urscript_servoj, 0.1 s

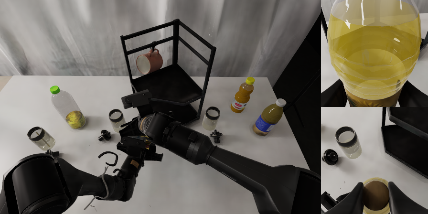R joints 61 105 -93 -28 48 44, 327 86 223, 58 30 -76, 45 -89 -1, 29. L joints -53 103 -27 -43 -58 12, 328 86 106, 91 -23 -34, -24 -97 -1, 58. Camera 2 1 717, 62 5 -79, 5 -100 -3
servoj([1.0664, 1.8373, -1.6318, -0.4812, 0.8354, 0.7712]) # right
rq_move(180) # right
servoj([-0.9334, 1.8010, -0.4718, -0.7508, -1.0042, 0.2066]) # left
rq_move(108) # left

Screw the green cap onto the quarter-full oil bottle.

rq_move(179) # right
rq_move(211) # left
